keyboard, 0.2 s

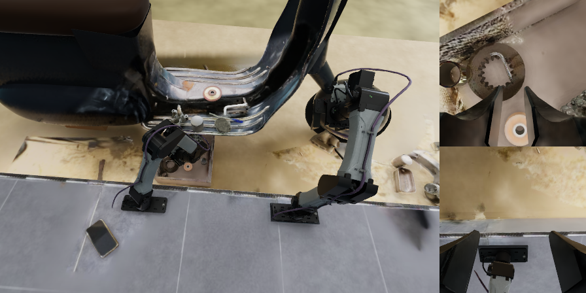R 408 635 441, 4 89 45, 100 -1 -7, 87. L -241 1029 496, -71 58 40, 49 0 87, 26. Camera 866, 1 87 49, 100 -1 0

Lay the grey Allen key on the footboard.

L> a4 f3 x1
